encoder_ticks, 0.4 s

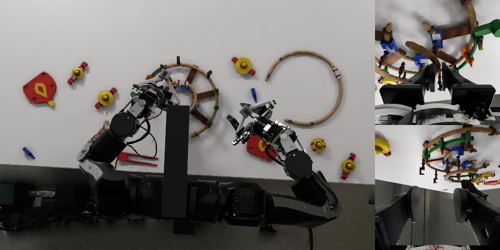R joints -1 54 -23 111 44 24 -28, 273 -147 160, 53 61 -59, -75 66 0, 50. L joints -24 -23 42 96 -31 14 68, 340 83 84, 45 -18 -88, 38 93 0, 10. Camera 10 -17 1560, 15 1 -99, 7 -100 0
2032,2662,1790,3310,2554,2316,1724,50,1771,1782,2525,3135,1698,2206,2819,10

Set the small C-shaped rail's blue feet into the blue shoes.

2032,2662,1790,3310,2554,2316,1724,50,1770,1784,2521,3133,1700,2205,2811,0
